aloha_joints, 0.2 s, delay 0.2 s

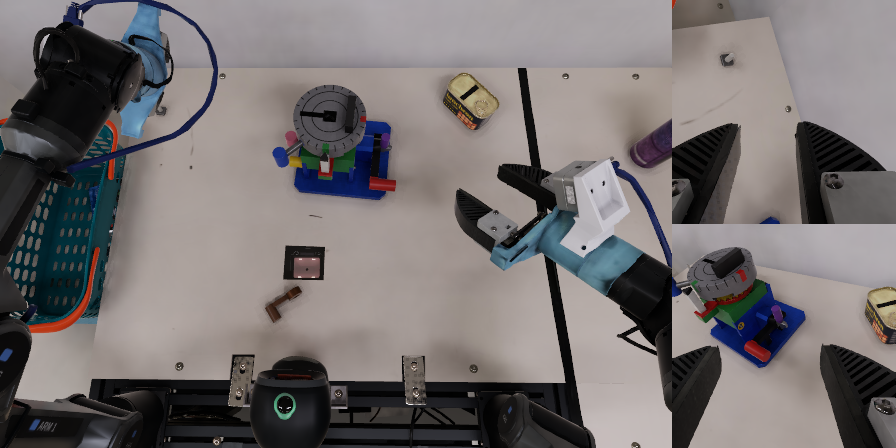R joints -28 65 -33 76 57 -96, 308 -218 195, 70 55 -44, 53 -83 -19, 69. L joints -15 103 -92 25 52 -101, 487 244 191, 59 20 -79, 80 -29 52, 37. Camera 109 -27 685, 29 1 -96, 1 -100 -1
[-0.258, 1.801, -1.601, 0.433, 0.908, -1.762, 0.39, -0.486, 1.140, -0.573, 1.321, 1.002, -1.677, 0.74]

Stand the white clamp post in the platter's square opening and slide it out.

[-0.274, 1.953, -1.668, 0.714, 0.980, -1.710, 0.40, -0.486, 1.140, -0.573, 1.321, 1.002, -1.677, 0.74]
